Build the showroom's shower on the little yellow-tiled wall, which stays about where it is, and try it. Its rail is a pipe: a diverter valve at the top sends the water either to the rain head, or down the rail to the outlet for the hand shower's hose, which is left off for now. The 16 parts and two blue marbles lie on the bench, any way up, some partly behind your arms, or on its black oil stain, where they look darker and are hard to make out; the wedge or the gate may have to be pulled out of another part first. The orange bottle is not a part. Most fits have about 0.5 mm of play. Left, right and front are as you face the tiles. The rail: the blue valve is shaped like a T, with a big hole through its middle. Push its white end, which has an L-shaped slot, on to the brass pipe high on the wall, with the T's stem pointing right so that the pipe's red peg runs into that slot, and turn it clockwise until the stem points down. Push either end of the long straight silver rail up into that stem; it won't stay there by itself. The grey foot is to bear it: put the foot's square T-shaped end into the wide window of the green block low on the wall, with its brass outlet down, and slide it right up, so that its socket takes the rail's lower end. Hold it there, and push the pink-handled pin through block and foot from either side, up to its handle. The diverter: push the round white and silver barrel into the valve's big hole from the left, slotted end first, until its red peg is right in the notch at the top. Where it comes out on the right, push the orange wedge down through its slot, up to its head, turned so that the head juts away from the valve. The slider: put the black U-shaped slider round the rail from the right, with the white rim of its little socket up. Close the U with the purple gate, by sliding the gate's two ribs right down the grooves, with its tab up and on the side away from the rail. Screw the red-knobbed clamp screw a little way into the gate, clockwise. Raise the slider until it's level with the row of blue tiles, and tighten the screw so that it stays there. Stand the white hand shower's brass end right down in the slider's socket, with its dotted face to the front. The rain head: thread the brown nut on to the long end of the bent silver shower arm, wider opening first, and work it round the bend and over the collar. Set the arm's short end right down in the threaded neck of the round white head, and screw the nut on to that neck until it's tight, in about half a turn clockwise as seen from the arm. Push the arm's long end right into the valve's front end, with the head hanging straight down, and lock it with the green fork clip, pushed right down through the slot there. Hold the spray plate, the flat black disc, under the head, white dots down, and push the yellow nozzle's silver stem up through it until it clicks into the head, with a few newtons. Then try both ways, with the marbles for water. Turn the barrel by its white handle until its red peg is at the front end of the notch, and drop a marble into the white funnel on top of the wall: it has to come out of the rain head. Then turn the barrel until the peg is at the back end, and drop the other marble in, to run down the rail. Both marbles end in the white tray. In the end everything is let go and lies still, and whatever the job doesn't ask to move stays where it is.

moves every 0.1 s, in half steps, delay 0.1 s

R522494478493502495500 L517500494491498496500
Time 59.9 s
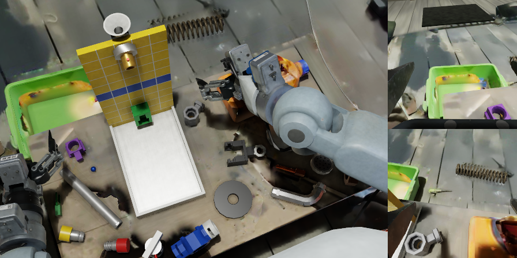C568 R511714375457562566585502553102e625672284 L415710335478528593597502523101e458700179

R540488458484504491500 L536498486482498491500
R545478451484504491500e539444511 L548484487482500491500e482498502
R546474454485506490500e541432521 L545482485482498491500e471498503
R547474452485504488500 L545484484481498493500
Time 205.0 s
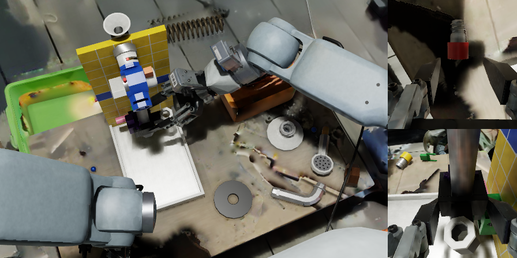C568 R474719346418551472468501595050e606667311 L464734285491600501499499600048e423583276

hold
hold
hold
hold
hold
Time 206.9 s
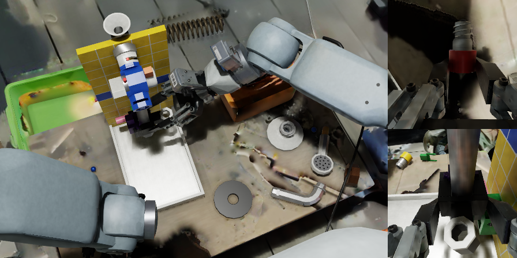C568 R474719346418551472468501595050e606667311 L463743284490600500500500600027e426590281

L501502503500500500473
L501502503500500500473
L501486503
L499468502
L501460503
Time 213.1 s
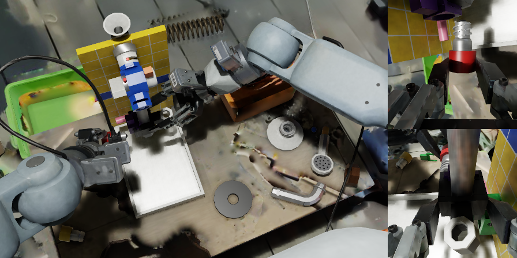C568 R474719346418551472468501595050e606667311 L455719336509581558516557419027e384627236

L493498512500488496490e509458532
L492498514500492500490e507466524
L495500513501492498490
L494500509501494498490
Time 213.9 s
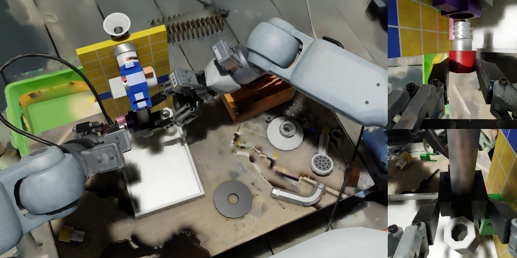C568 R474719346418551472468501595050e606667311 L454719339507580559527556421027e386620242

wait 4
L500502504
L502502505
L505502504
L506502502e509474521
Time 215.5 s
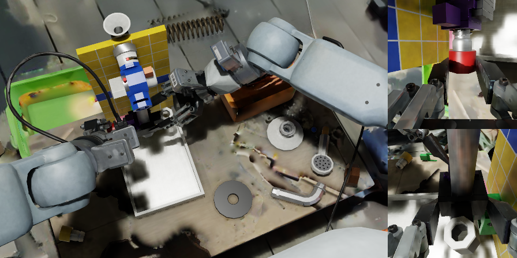C568 R474719346418551472468501595050e606667311 L458719341506581559527555421028e391611251

L507500503e515474521
L504500501e518464524
hold
hold
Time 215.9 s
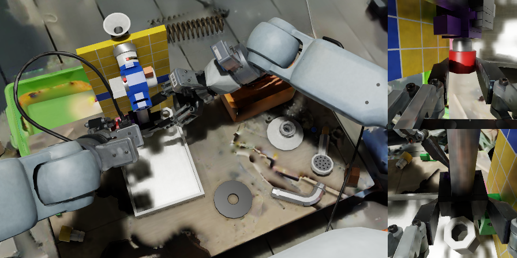C568 R474719346418551472468501595050e606667311 L459719341507581559527555421028e393607254

hold
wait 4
L504498501517500505490
L503498503532498511490
L504498501539500511490e504540512
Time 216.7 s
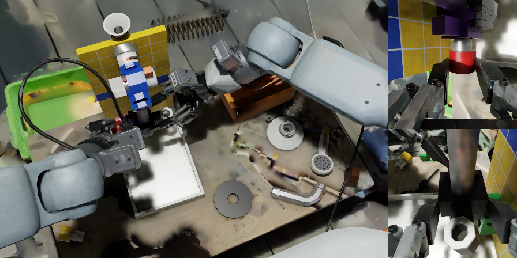C568 R474719346418551472468501595050e606667311 L459719341504576565525562426028e393609255

L504498500537500510490e509538521
L504498500536500512490
L506498500536500512490
L506498500537500510490e518562524
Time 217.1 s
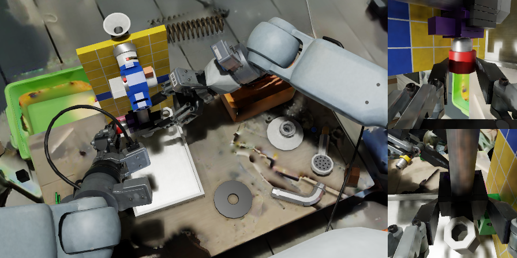C568 R474719346418550472468501595050e606667311 L459719342497555583520582446028e394620257

L506500500537500510490e527560530
L504500500536500512490
L504500500538500513490
L504502500530500510490
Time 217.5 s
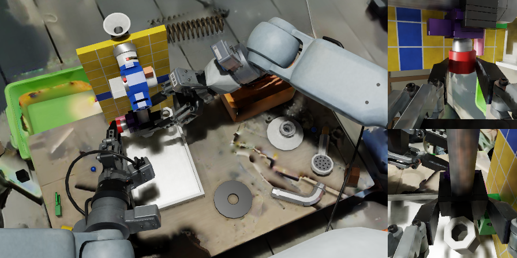C568 R474719346418550472468501595050e606667311 L459718342493530595513595471028e398633261

L505504498521500506490e520544510
L504502500509500504490e513518510
L504502500
L506502500
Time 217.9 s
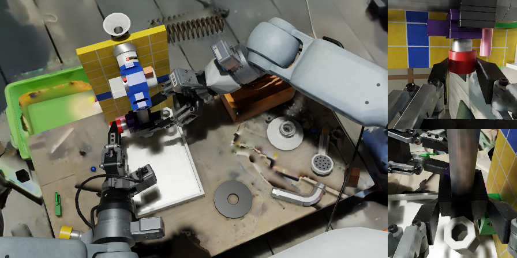C568 R474719346418551472468501595050e606667311 L459718342491517598509598483028e401641262

L506502500
L504502500
L504502500
L506502500
L506502500
L504502500
L504502500
L506502500
L506502500
L504502500
L504502500500502500514
L506502500500502500512
L504502500498502499510
L498504499
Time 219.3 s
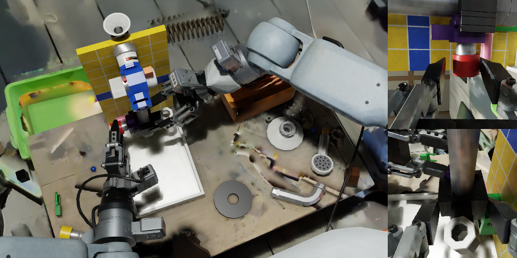C568 R474719346418551472468501595050e606667311 L460718342492517598509598484037e401641262

hold
L497502497
L497502497
L500500485
L499500476
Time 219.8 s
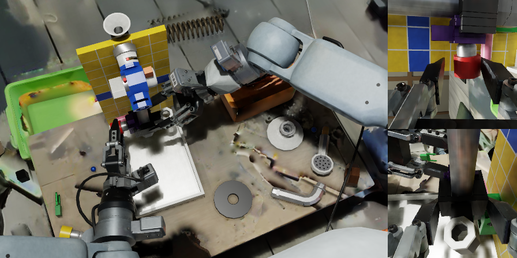C568 R474719346418551472468501595050e606667311 L460717342493517598509598484038e401641262

L498502473
L499504476
L498502478
L497502480
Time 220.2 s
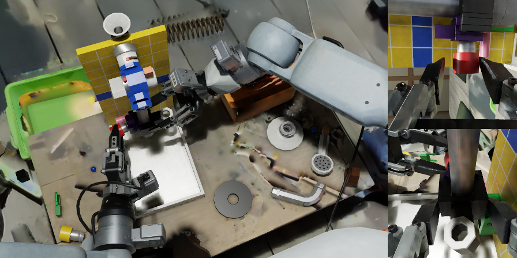C568 R474719346418551472468501595050e606667311 L461716339493517598510598484038e400642261

L497504481
L496504483
L496504483
L496504488
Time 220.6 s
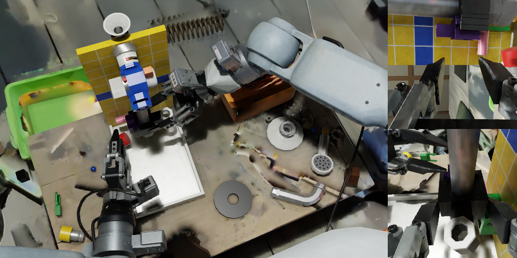C568 R474719346418551472468501595050e606667311 L461716336493517598510598484038e400642260

L496504494
L495502496
L495502496
L495504496
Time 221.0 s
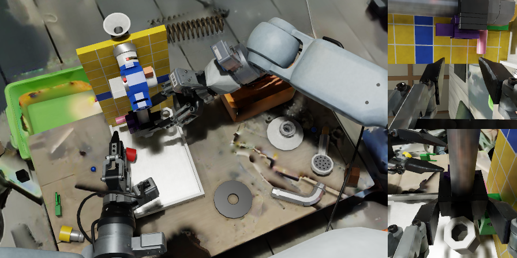C568 R474719346418551472468501595050e606667311 L461716335493517598510598483038e400641260

L495504496
L495504496
L495504496
L495504496
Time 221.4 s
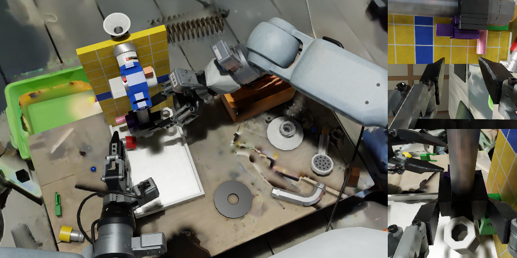C568 R474719346418551472468501595050e606667311 L461716335493517598510598483038e400641260

L497504497
hold
hold
hold
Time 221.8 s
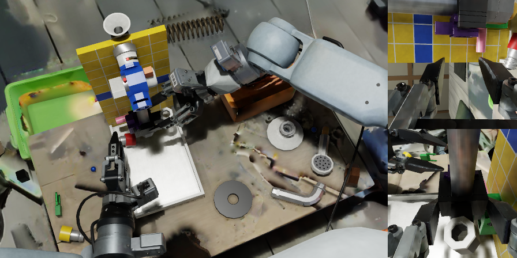C568 R474719346418551472468501595050e606667311 L461716335493518598509598483038e400641260

hold
hold
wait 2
L490512503486502497500
L481522505472504495500
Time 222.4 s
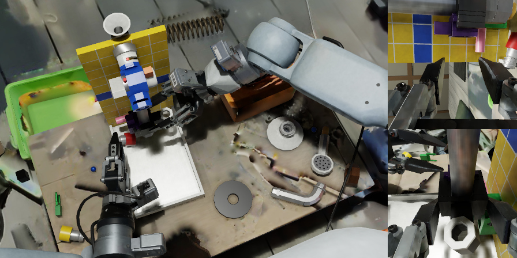C568 R474719346418551472468501595050e606667311 L460718334493520598510598480038e399640260

L480512513470506494500
L488510515470508494500
L490512513470506494500e517394533
L490512513470506494500e526392536
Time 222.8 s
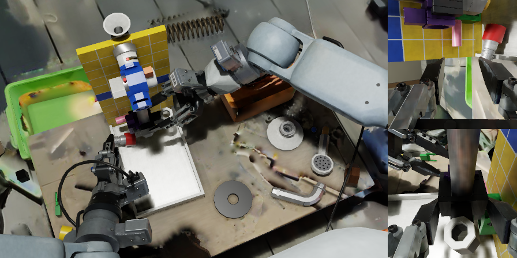C568 R474719346418551472468501595050e606667311 L457724335498544590513589457038e398624262

L499510514469508496494
L493510512468506498494
L499506514469506496495
L496506516468506498500e533424515
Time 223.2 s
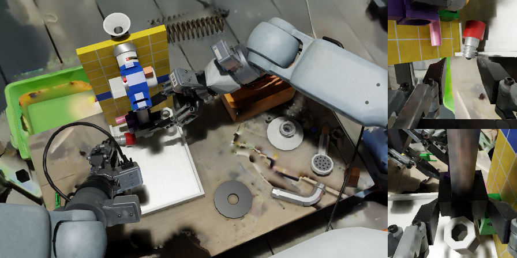C568 R474719346418551472468501595050e606667311 L457728335504565576514575435033e402606266

L495504517470506499500e536430517
L495502517470506499500
L495500517470504499500
L500494522470504501500
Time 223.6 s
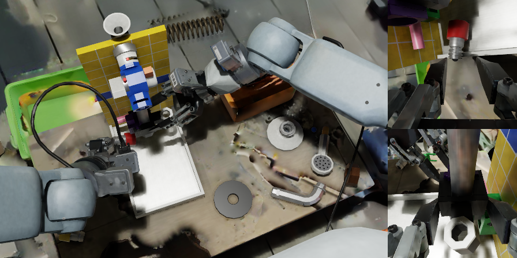C568 R474719346418551472468501595050e606667311 L456732335508582556513555418032e408594269

L506490524474504500500
L508484529477504499500e522484511
L506488522483502500500e510496506
L505486526493500501500
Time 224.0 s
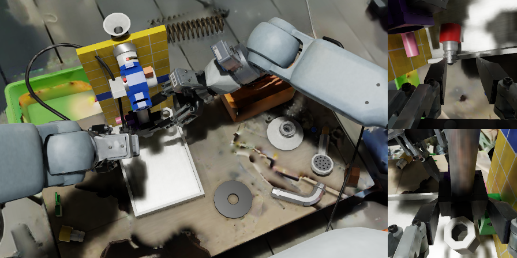C568 R474719346418551472468501595050e606667311 L458731337510592537511536407032e413588271

L503492514
L502494512
L500496506
L500496504
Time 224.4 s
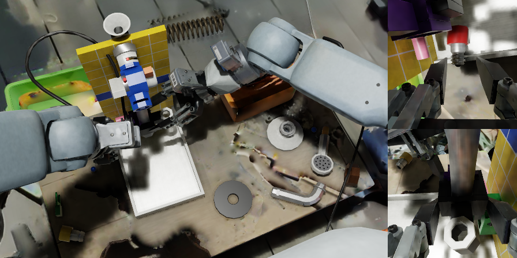C568 R474719346418551472468501595050e606667311 L458730339509593535511534407032e414588272

L500496504
L500496506
L502496505
L500498504
L500498504
L500498504
L500498504
L500498504
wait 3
L504514506
L506530511501500496500
L506538511
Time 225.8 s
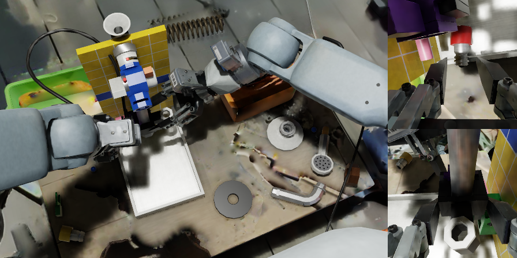C568 R474719346418551472468501595050e606667311 L458732340510593536511535407032e415589273

L501536509e485544505
L501528509e484540502
L502524505
L500516504
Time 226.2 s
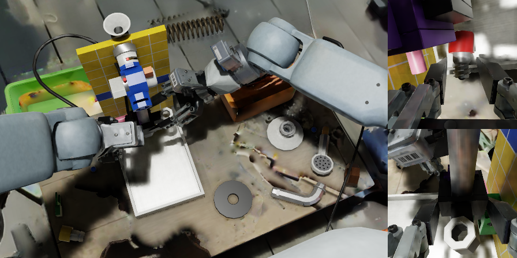C568 R474719346418551472468501595050e606667311 L459738342511593536511535407032e413596274

L499512504
L501506503
Le491510496
L503502499500500500468e491510494
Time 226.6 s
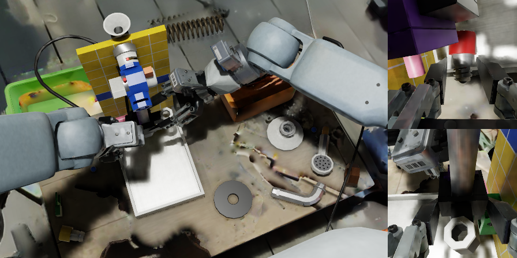C568 R474719346418551472468501595050e606667311 L459739343510593536511535407032e413598275

L499502497498498499468
L497502497500498500479
L496502499500498500481
L499502497500500500481
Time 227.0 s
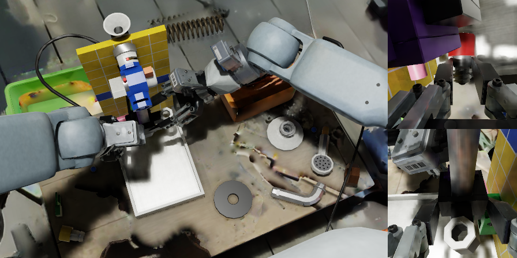C568 R474719346418551472468501595050e606667311 L459739343510593536511535407020e413599275

L500502496498500499481
L496488490
L491472486
L487466484
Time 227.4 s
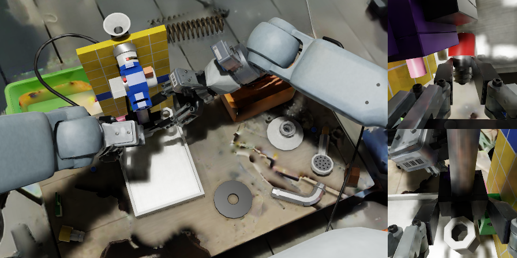C568 R474719346418551472468501595050e606667311 L459738342511593536511534407020e412598274

L488468482
L491478486
L493486491
L497496492
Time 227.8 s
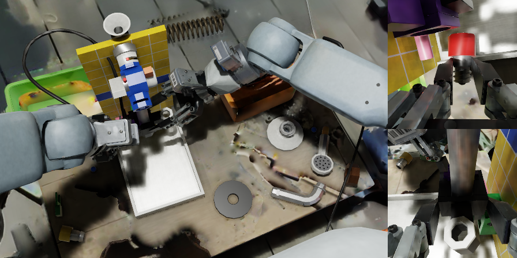C568 R474719346418551472468501595050e606667311 L457732340511593536511534407020e410593270

L498500495
L498502495
L497502497
L497502497
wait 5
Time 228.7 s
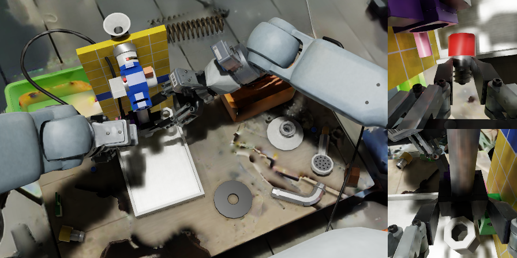C568 R474719346418551472468501595050e606667311 L457731340511593535512534407020e410592270

hold
L495496491495514496490
L488494487488528491490
L471490491488532493490
L468488494490532494490
L469494486487532495490
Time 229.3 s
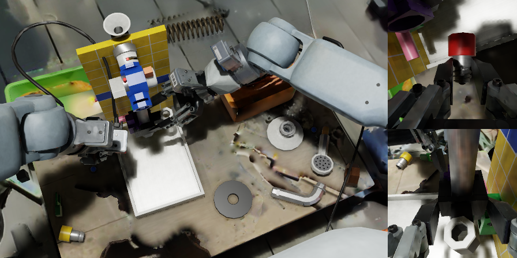C568 R474719346418551472468501595050e606667311 L456731335523595524493526404020e409591268

L468498483489532496490
L470502479488534497490e492516499
L472508472486534497490e492522503
L474512473488532497490
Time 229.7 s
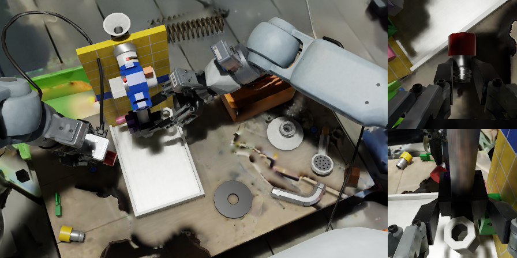C568 R474719346418551472468501595050e606667311 L450731329530595507469517406020e408592268

L473514470489534500490
L475514466487536499490
L475514466487534499490
L473514470489532500490e495532507
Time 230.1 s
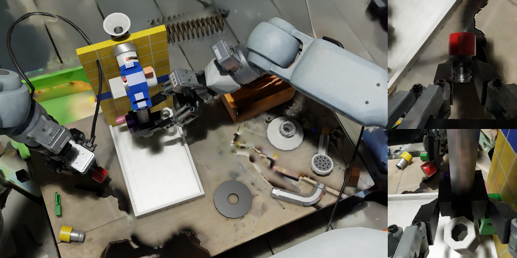C568 R474719346418551472468501595050e606667311 L446733321531595490446509416020e409596270

L479514472489528500490e490534503
L488510482493520497490
L490506487496516499490
L490504487496514500490
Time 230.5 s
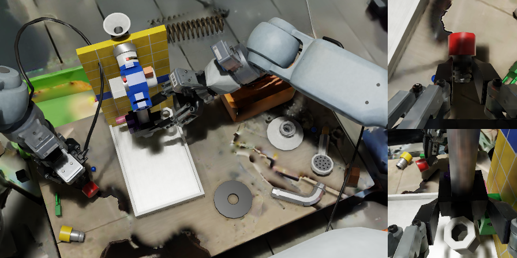C568 R474719346418551472468501595050e606667311 L441736315528593478431504428020e408601271

L494504489496512500490e489522496
L495506491496512500490e486528492
L498504495497508497490
L498502495499510497490
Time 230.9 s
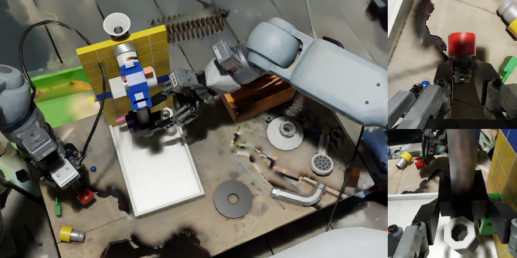C568 R474719346418551472468501595050e606667311 L440737312526593472425501434020e406604271

L492504493498510499490
L497502497e488520493
Le488518491
L502500505
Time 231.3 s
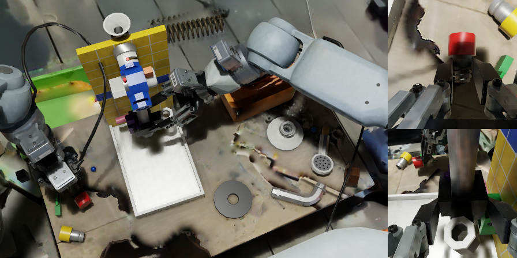C568 R474719346418551472468501595050e606667311 L439738310524592470421500438020e405607270

L502500505
L501500503
L501498503
L501508503
L501514503
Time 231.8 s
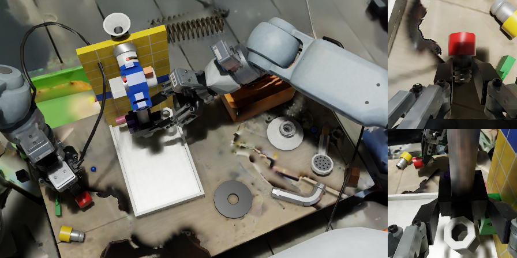C568 R474719346418551472468501595050e606667311 L439738311525592470422501438020e405608270

L500518504
L500514504e493528495
L502512505e490530494
L504514506
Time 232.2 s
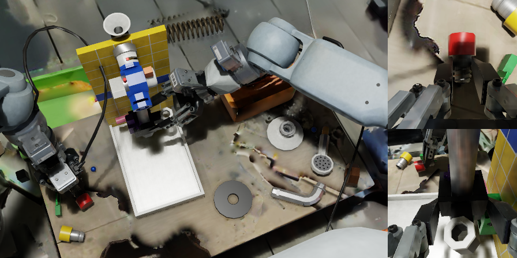C568 R474719346418551472468501595050e606667311 L438741311524592470421500438020e404611270

L502510505
L500506504
L502504505e494520493
L502504505e494518493
